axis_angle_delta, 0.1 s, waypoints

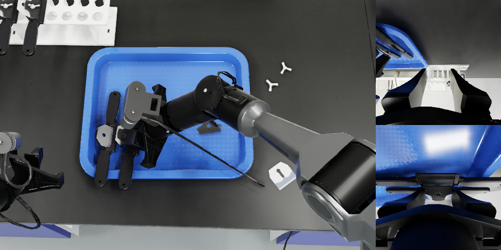R 278 113 46, -3 72 -69, -99 9 14, 42. L 217 280 117, 72 -8 -69, 10 100 -2, 38. Camera -3 0 846, 35 0 -94, 1 -100 0

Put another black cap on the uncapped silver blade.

right position: 0.0 0.0 -0.1; rotation: -0.89 -0.09 -0.46 0.5; gripper: 5.5
left position: -0.2 -0.7 -0.2; rotation: 0.09 0.84 0.53 0.7; gripper: 3.9
